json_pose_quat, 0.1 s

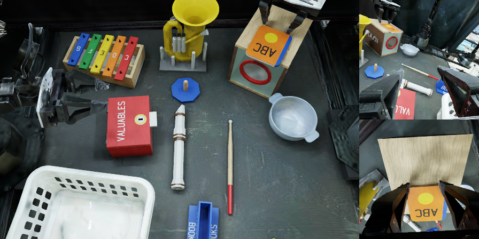R 261 -231 177, 5 -1 -100, -53 -85 -2, 52. L 33 169 236, 10 -99 -7, -91 -12 41, 60. Camera -296 21 770, 45 -1 -89, -2 -100 -1
{"right": {"position": [0.261, -0.231, 0.177], "rotation": [0.001, -0.960, 0.277, -0.027], "gripper": 0.052}, "left": {"position": [0.033, 0.169, 0.236], "rotation": [0.554, 0.631, -0.368, 0.399], "gripper": 0.060}}

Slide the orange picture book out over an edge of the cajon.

{"right": {"position": [0.256, -0.230, 0.174], "rotation": [-0.005, -0.961, 0.276, -0.026]}}
